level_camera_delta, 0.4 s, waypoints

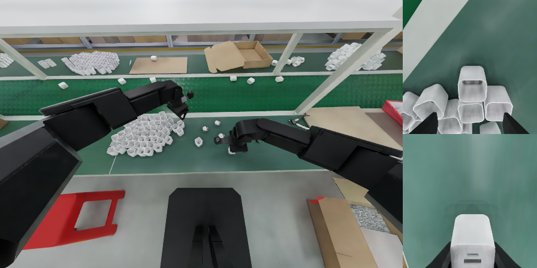R 158 527 223, 0 100 1, -1 -1 100, 32. L -124 491 406, 0 100 -1, 70 0 -72, 55. Base. Camera 593, 0 86 50, 100 1 0

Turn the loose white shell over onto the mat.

R500502499499500501494 L499501502501499500501 B500500500
